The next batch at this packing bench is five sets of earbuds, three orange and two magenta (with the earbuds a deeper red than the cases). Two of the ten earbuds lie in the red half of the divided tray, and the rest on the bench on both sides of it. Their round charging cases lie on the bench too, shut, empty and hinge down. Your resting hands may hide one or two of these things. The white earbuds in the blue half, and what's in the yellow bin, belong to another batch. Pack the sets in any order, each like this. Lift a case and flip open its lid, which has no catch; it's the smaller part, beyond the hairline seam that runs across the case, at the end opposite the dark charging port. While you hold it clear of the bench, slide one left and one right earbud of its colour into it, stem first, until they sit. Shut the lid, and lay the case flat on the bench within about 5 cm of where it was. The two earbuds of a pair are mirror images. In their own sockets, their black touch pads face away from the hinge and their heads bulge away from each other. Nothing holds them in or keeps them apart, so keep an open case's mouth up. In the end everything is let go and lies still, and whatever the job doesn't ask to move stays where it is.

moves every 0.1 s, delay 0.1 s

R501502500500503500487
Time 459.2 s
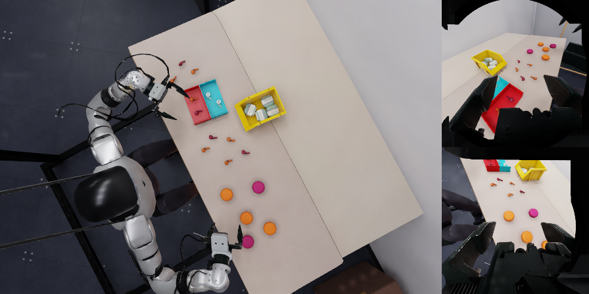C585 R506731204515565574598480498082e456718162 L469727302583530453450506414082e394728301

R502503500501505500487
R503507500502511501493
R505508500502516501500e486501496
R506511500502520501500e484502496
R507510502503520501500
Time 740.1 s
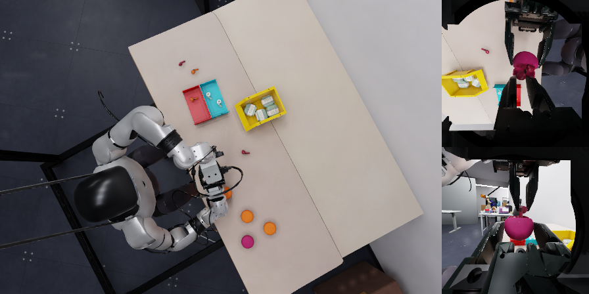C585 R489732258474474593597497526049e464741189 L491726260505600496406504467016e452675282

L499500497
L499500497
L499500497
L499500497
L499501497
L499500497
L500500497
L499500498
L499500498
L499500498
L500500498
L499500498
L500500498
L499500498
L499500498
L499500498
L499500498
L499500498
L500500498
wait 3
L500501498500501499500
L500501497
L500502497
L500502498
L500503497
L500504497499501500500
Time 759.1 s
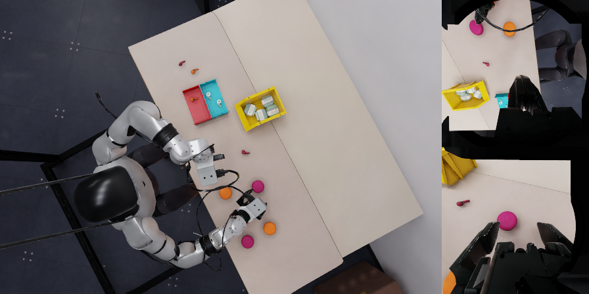C585 R537759225558563552567500426067e472728180 L490722255507598481403502475000e449674285

R504498479501522500500
R504498479501522500500
R504499479501522500500
R504500478501522500500
R503500477500522500500
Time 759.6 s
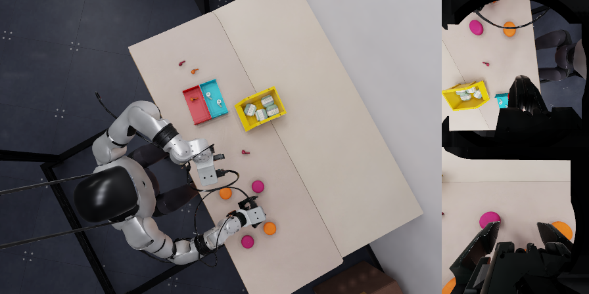C585 R539759216572562530538500408067e469733180 L490722255507598481403502475000e449674285

R503501477500522500500
R502501478500522500500
R502502477500522500500
R502501479500521500500
R503500481500519500500
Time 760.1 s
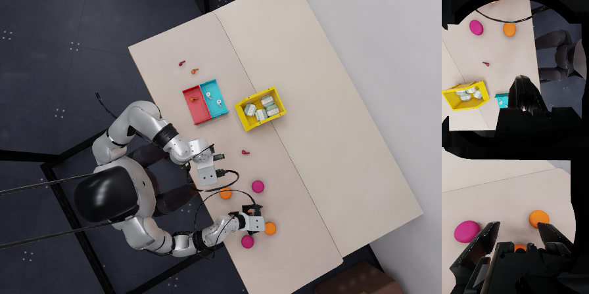C585 R541759206578562504505500400067e467737184 L490722255507598481403502475000e449674285

R501501488500513501500
R501502488500511501500
R501502490500511500500
R501503492501509500500e500505511
R501502493500508500500
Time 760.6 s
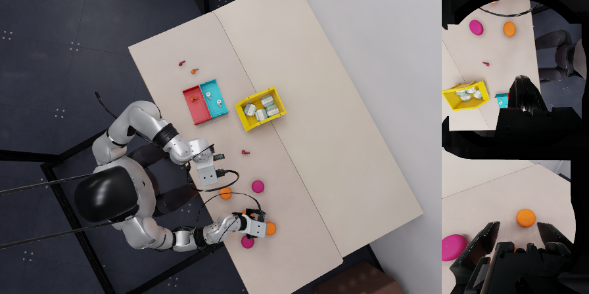C585 R542759200577562488484500401067e467739188 L490722255507598481403502475000e449674285

R501502492499508501500
R500502493499507501500
R499503495499506501500
R500503495499506500500
R501502497500504500500
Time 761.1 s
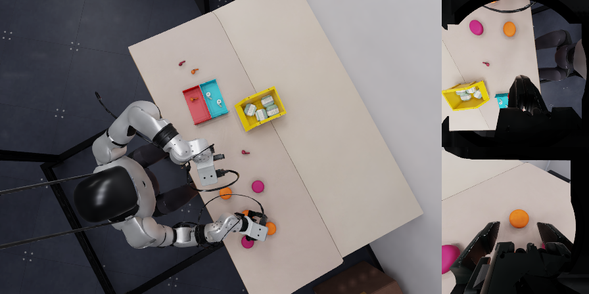C585 R542759197575563479473500404067e467740191 L490722255507598481403502475000e449674285

R500502499500503500500
R500501501
R500501502
R500501503
R500501503
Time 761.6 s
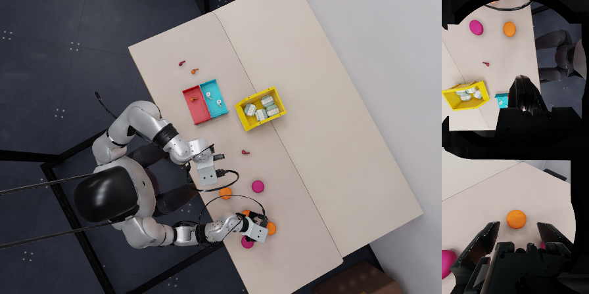C585 R542759195574563476469501405067e468740192 L490722255507598481403502475000e449674285

R500501503
R500501503
R500501503
R500501503
R500501503
R500501502
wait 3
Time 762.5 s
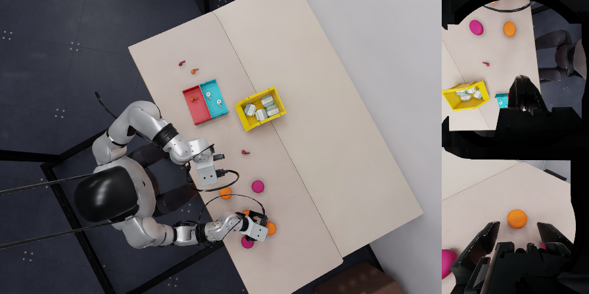C585 R542760196574562476469500405067e468740192 L490722255507598481403502475000e449674285

R502502500
R504504499
R509509497
R512512496
R509510496
R508509496
